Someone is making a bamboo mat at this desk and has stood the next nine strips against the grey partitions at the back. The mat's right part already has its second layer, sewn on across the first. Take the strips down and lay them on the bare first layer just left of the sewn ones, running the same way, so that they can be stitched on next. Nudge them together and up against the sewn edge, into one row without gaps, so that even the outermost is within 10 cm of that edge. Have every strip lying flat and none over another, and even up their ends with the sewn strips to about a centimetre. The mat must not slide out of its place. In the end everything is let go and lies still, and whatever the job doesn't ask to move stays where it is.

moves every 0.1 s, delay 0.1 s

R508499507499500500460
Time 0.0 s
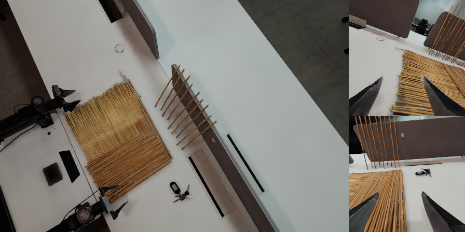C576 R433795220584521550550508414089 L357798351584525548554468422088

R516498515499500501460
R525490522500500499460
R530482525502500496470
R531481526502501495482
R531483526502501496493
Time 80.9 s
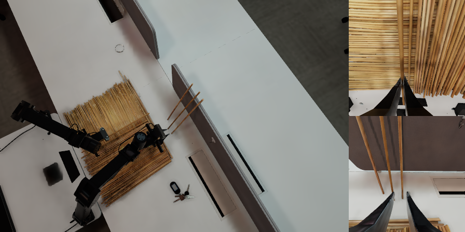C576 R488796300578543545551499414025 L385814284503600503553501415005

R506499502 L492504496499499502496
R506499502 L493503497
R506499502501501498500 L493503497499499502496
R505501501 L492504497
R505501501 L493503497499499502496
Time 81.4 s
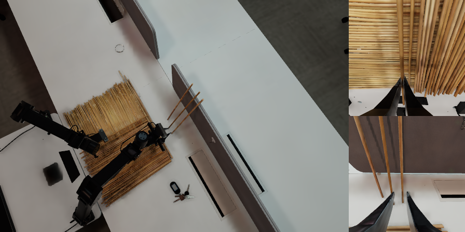C576 R490797301579541546551499414025 L382816283500600501553501415005

R503499501 L495501498
R502498500 L497500499
R501498500 L498500500
hold
hold
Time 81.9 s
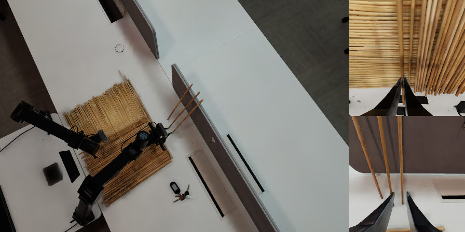C576 R490797302579541546551499414025 L381817282500600500553500415005

L499499500
L499499500
hold
hold
hold
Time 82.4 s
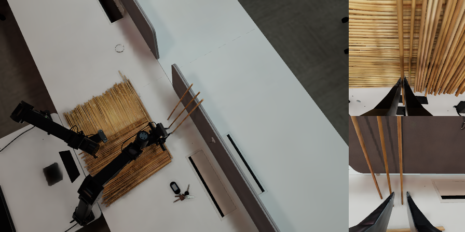C576 R491797302579541545550499413025 L381817282499600500554501416005

hold
hold
R509505506 L498506499
R519510511 L497513498
R522514511 L497517498
R520514509 L499517498
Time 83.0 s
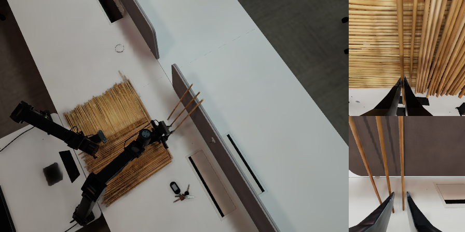C576 R496799305580540545550499413025 L380819281499600500553501415005

R515509508 L500514499
R510507506 L500511499
R505505505 L501508499
R503504502 L500506500
R502503501 L500505500
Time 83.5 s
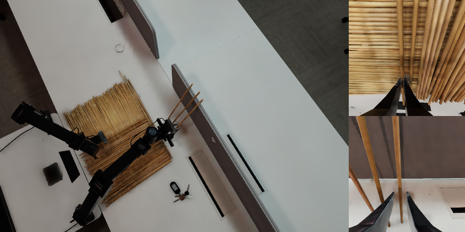C576 R501802308580540545549499413025 L379823281500600500554500416005

R501502500 L500504500
R500502500500499500475 L500503500500499500514
R499502500500499500475 L500503500500499501508
R499502500500499500487 L500503500500500501505
R499502500500499501495 L500502500
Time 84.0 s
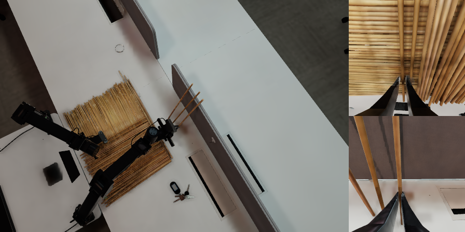C576 R502802308580539545549499413006 L379824281499600501554501416013

R499502500500499501495
R499502500500499501495
R499502500
R497498499 L501495500
R496494498 L501489500
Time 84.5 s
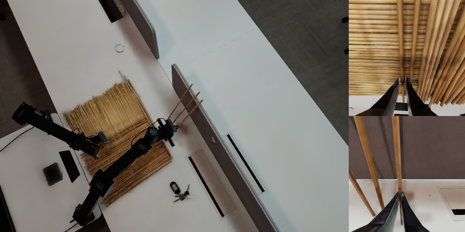C576 R501802308580540546550499414006 L380823281499600500554501416013

R489486494 L499484504
R482479491 L497481507
R473477490499500501495 L497482513501500500513
R468478490498501503495 L496484519501500500513
R465482488497502505495 L496485523501500500508
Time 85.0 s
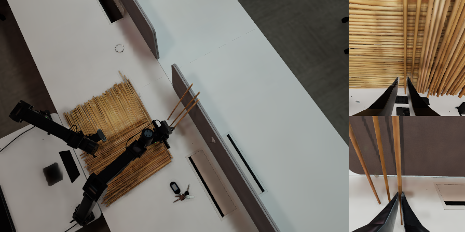C576 R490796303577545545552498415006 L379816285500600500555500416025

R476487491499502504495 L496490517
R476492491498502505495 L496493517
R470496490496501508495 L496493521
R463495490494501510495 L495491525
R473493494496501507495 L496494518
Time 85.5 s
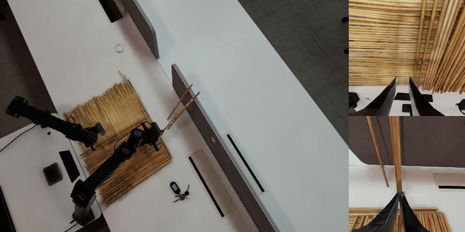C576 R476793300571557542553498415006 L378812294500600500555500417025

R473497492496502507495 L496495518
R469501491495502509495 L495495521
R462499492494502510495 L495494525
R473498494496502507495 L496496518
R473499493496502507495 L496496518
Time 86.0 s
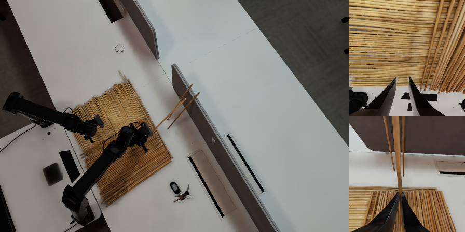C576 R462794297563568538553498415006 L377810302500600500556500417025

R469500493495502508495 L495496521
R462500493494501509495 L495495525
R473499496496501507495 L495496518
R475499496496502507495 L495497517500502501500
R469500496496502508495 L495497520
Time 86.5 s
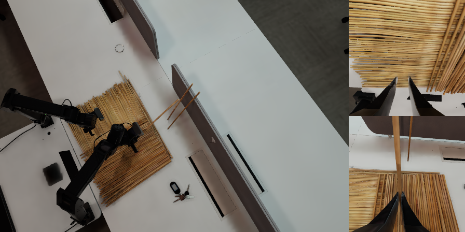C576 R449796294554579531553498415006 L376808311500600500555500416025

R461503496495501510495 L495496525
R471501497496501507495 L495497517
R473501496496501507495 L495497516
R469502496496501508495 L495497519
R461505497495501510495 L495496525
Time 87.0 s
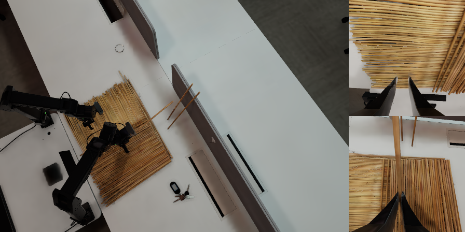C576 R432798293541588524553498415006 L375807322499600500555500416025

R472502498496501507495 L496497517
R473504498496502506495 L496498516
R469508497495501508495 L496497519
R461510497493501510495 L495496524
R472507498495501507495 L496496517
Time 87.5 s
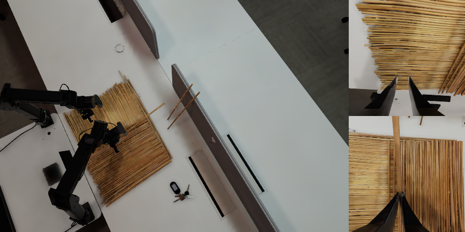C576 R418800292530594518554499416006 L373806330499600500555500417025

R473508497495501507495 L497497516500502500500
R469509497495501508495 L497497520
R461511497494501510495 L497496524
R472508498495501507495 L497497516
R474509497495501506495 L497498516
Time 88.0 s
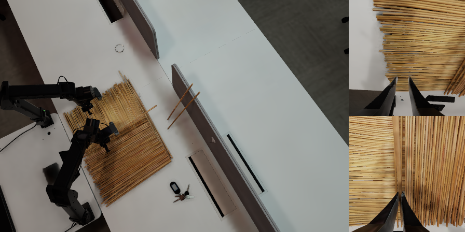C576 R404804291518598511554499416006 L372805339499600500555500416025

R470511497494501507495 L497498520
R464513497494500509495 L497498523
R473510497495501507495 L497499516
R480510496496501505495 L497499513
R483511496496501504495 L497499512
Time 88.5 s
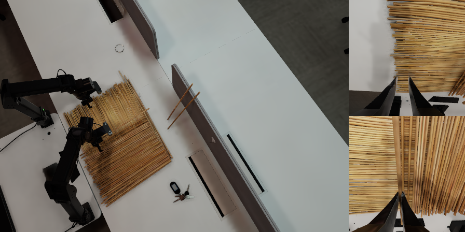C576 R392809291508600504554499416006 L371804348499600499554500416025

R483512496496500504495 L498499511
R486510496497501503495 L498499509
R490508496497501502495 L498499507
R492507498498501502495 L498499505500502500500
R493506498498500502495 L499499504
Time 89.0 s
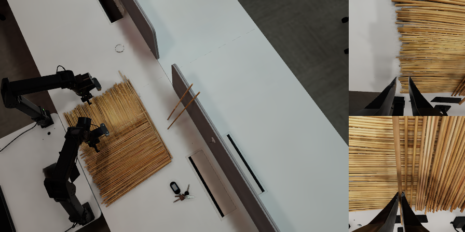C576 R385813289502600500553499415006 L371804352499600500553500415025

R493506497 L499499505
R493506497498500501495 L499499505
R492505498498500502495 L499499505
R495504498 L499499503
R497502498
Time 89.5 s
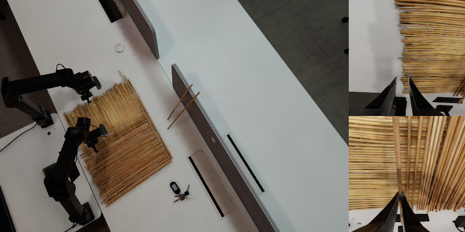C576 R383815289499600499554500416006 L371804354499600500553500415025

R499501499
hold
hold
hold
R498507497
R497513497499501499495
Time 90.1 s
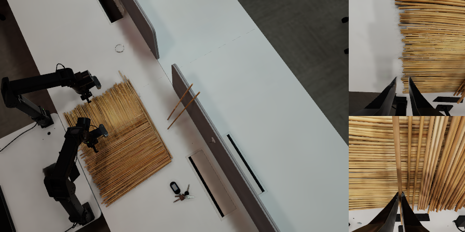C576 R382817288499600498553499415006 L370804354499600499553500415025

R497516497
R498515499
R500512499
R501509500
R501505501
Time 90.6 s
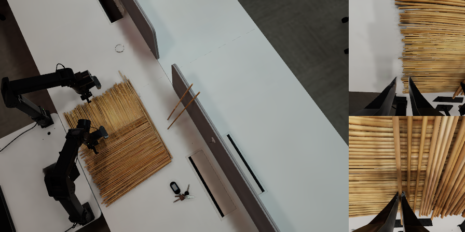C576 R381822287499600498553499415006 L370804354499600499553500415025

R501504500
R501503500
R502502499
R502501500499500499514
R502501500499500499507
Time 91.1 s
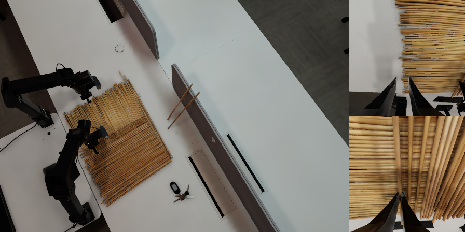C576 R381823288499600498553499415011 L370804354499600499553500415025

R502500499
R502500499
hold
hold
hold
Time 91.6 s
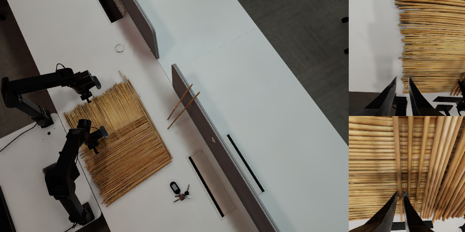C576 R381823287500600497553498415013 L370804354499600499553500415025

R500494500
R500489500
R507482501501500498500
R513476501502500497500
R525474503505500493513
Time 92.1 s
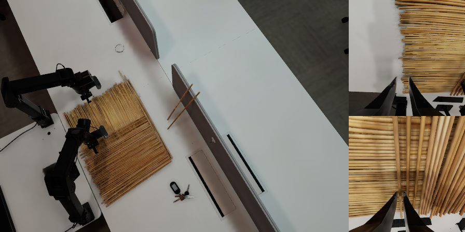C576 R383818288501600498552497415013 L370804354499600499553500415025

R532477503506500491513
R536479504507499489508
R524485504505499492500
R525487505505499492500
R530487505506499491500
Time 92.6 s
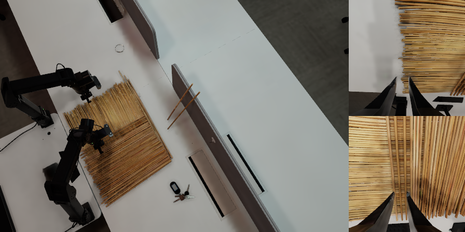C576 R395811289514599505552497415025 L370804354499600499553500415025

R539483507508499489500
R528487505506499491500
R527489506505499492500
R530489506506499491500
R540486507507500488500
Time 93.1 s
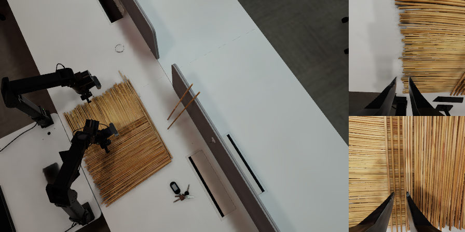C576 R412805291529595514551497414025 L370804354499600499553500415025

R528488506506499491500
R527489507506499491500
R531489507506499490500
R540486508507499488500
R529488506506499491500
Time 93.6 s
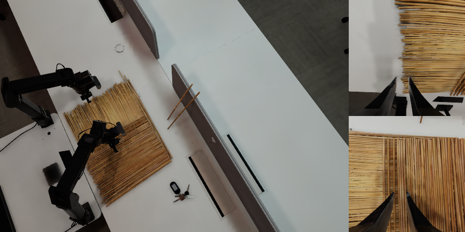C576 R425802293540589520551497414025 L370804354499600499553500415025

R528489507506499491500
R532489508507499490500
R541487509508500488500
R529489507506500491500
R528489508506499491500
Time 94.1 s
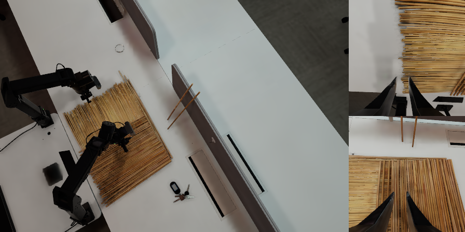C576 R439799296552581527550497413025 L370804354499600499553500415025

R532491509506498490500
R541490509507500488500
R529493507505500491500
R527494509505499491500
R532493510507499489500
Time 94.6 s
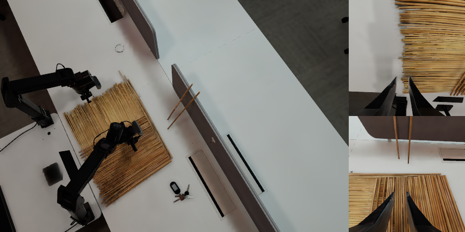C576 R452797299560572533551497414025 L370804354499600499553500415025

R541493511508500487500
R530493508506500491500
R529493509506499491500
R532491513507499489500
R538492514508499488500
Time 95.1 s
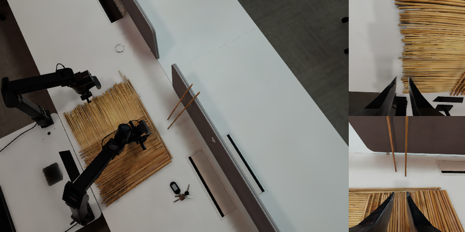C576 R467797302570560538550497413025 L370804354499600499553500415025

R528492511506499491500
R522493511506498492500
R519494513506498492500
R519496512506498493500
R516495510505499494500
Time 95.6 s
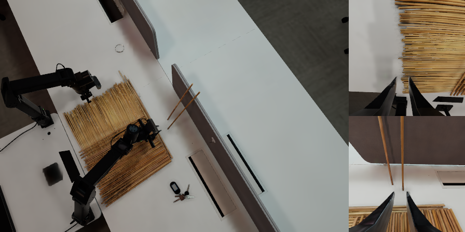C576 R478798305576550541550497413025 L370804354499600499553500415025

R513493509505499494500
R511494508504499495500
R509494507504499496500
R509494506503499496500
R509494506503499496500
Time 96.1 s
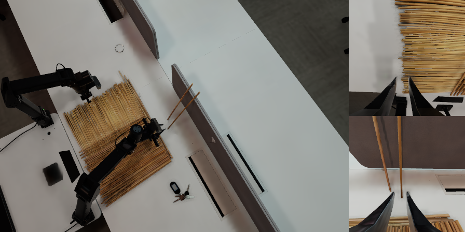C576 R483798307578546543549497413025 L370804354499600499553500415025

R509494507504498496500
R507494505504499497500
R504493505503499497500
R501492504502499498500
R501493504502499498500
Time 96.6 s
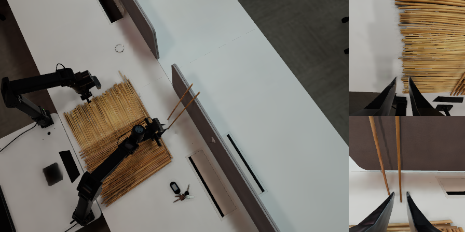C576 R485799307579543543549497413025 L370804354499600499553500415025

R501493504502499498500
R501493504502499498500
R500495503
R500497502
R499499501
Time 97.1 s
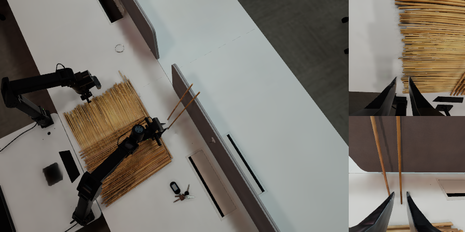C576 R485797308579541544550498413025 L370804354499600499553500415025

hold
hold
hold
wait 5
R510504506
R519508512
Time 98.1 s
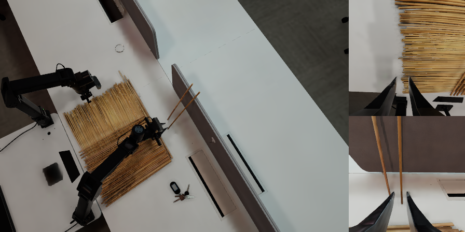C576 R487797311579540546550499414025 L370804354499600499553500415025

R523514513
R522517509
R517512506
R513509505
R507506504
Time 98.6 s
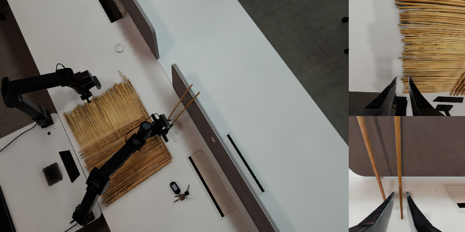C576 R494801315580540545550499413025 L370804354499600499553500415025

R505506502
R503504499
R503504499
R502503499499500501475
R502504499499500501475
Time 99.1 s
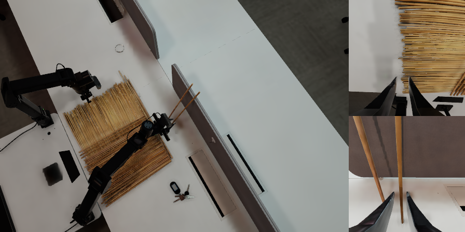C576 R495802315579541545550499414014 L370804354499600499553500415025

R502504498499500501487
R502503498
R501503499
R500503499
R498499498
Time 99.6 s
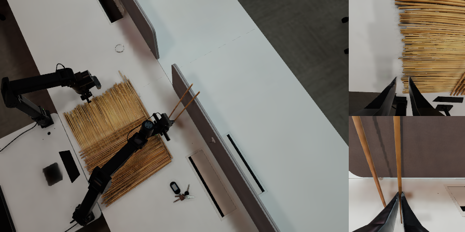C576 R496802315579541545550499414005 L370804354499600499553500415025

R496495497
R489487494
R483480490
R473477489500500502496
R467477489500501503496
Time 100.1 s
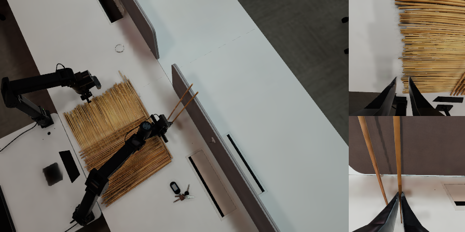C576 R490799312578544545551497414005 L370804354499600499553500415025

R464481487499501504496
R476487490499501503496
R476491491498502505496
R470494489496502508496
R461494488495501511496
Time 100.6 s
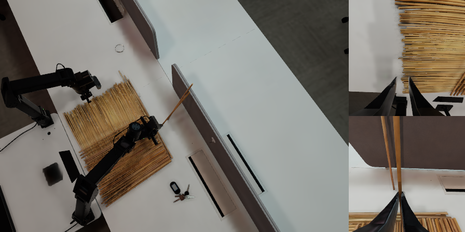C576 R476795307573554542552497414005 L370804354499600499553500415025

R472493492497501507496
R473497491496502507496
R468501490495502509496
R460499489495501511496
R472497492497501507496
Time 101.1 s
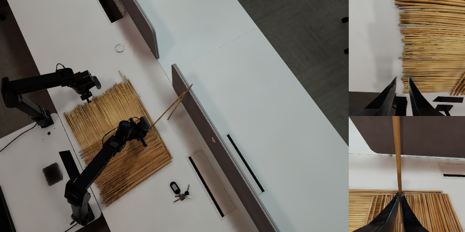C576 R460794304564567538553497415005 L370804354499600499553500415025

R473500492497502507496
R468502492495502509496
R460502492494501510496
R471499494497501507496
R473499494497502507496
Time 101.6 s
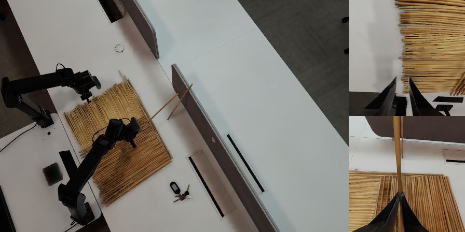C576 R445796300554578531553496415005 L370804354499600499553500415025

R468500494497502508496
R460502494495501510496
R471501496497501508496
R473502495497501507496
R468504494496501508496
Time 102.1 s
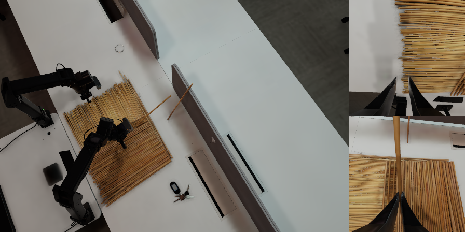C576 R431798298544586524553497415005 L370804354499600499553500415025

R460505495495501510496
R471502496496501507496
R473505495496502507496
R469509494495502509496
R460510495494501510496
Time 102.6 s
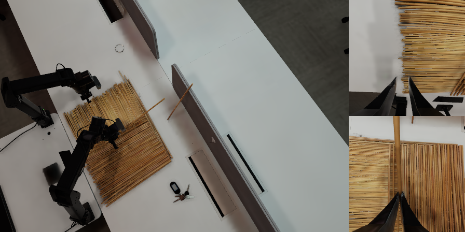C576 R416800296532593518553498415005 L370804354499600499553500415025

R471507496495501507496
R472507495495501507496
R469509495495501508496
R461512495494501510496
R472509496495501507496
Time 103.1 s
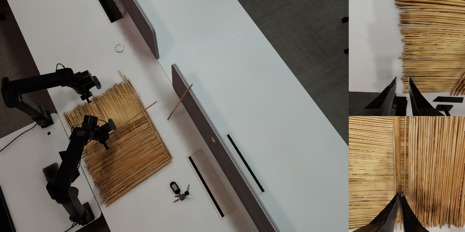C576 R402803295521597511554498416005 L370804354499600499553500415025

R473509495495501507496
R470511494495501508496
R464514494494501509496
R473511495495501507496
R479511494496501505496
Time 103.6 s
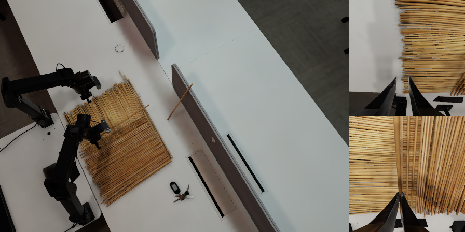C576 R389808294509600504554498416005 L370804354499600499553500415025

R483510495497501504496
R483511495497501504496
R486510496497501503496
R489508496497501503496
R491507496498501502496
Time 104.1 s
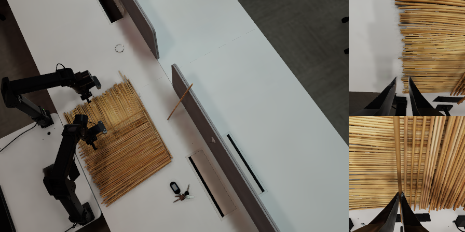C576 R382812292503600500554499416005 L370804354499600499553500415025

R492507496498501502496
R492506496
R492506496498500502496
R492506496
R495504497
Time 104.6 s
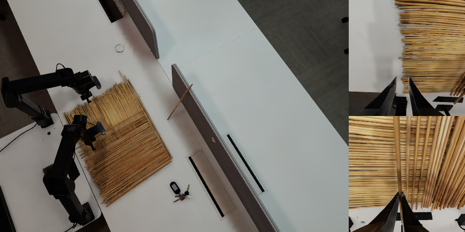C576 R379815291500600499554499416005 L370804354499600499553500415025

R497502497
R499501498
R499502498
R499501497
R499501498
R499501498
hold
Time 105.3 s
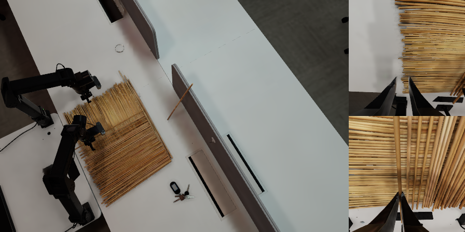C576 R378815291500600498554499416005 L370804354499600499553500415025

hold
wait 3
R501507499
R501514499
R501516501
R501515503
